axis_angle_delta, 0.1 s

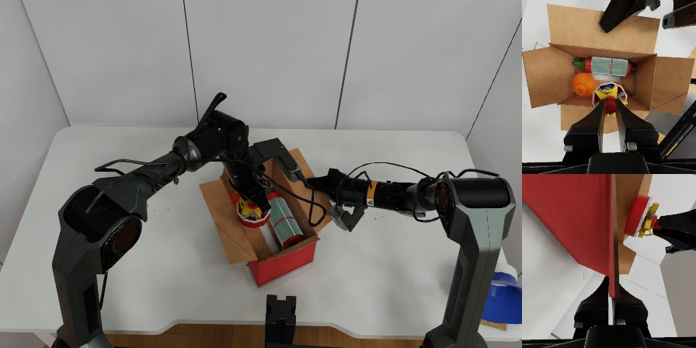R 395 -94 137, 38 88 -28, -17 37 92, 3. L 324 33 193, 10 -21 -97, -88 -48 1, 16. Camera -235 9 980, 62 1 -79, 2 -100 0

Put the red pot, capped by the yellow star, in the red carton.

right position: 0.0 0.0 0.0; rotation: -0.31 -0.57 0.76 0.1; gripper: 0.0
left position: 0.4 -0.5 -1.8; rotation: 0.57 -0.06 -0.82 1.7; gripper: 0.0
